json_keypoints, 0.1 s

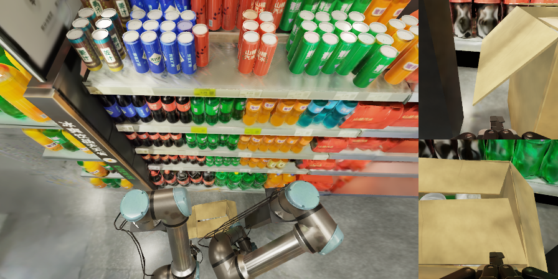R -87 -88 344, 60 5 -80, 11 -99 2, 1. L -126 190 210, 86 6 -51, 8 -100 0, 0. Camera -155 48 2001, 45 -3 -89, -6 -100 0
{"right": {"points": [-158.6, -93.1, 439.9, -88.2, -77.5, 343.5, -86.0, -97.9, 344.0]}, "left": {"points": [-228.6, 182.2, 271.3, -124.8, 179.9, 210.4, -126.3, 199.8, 210.3]}}

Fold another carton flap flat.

{"right": {"points": [-216.7, -145.0, 367.3, -129.8, -125.2, 286.3, -127.4, -145.1, 286.5]}, "left": {"points": [-194.2, 191.3, 284.7, -89.9, 188.9, 224.6, -91.4, 208.9, 224.5]}}
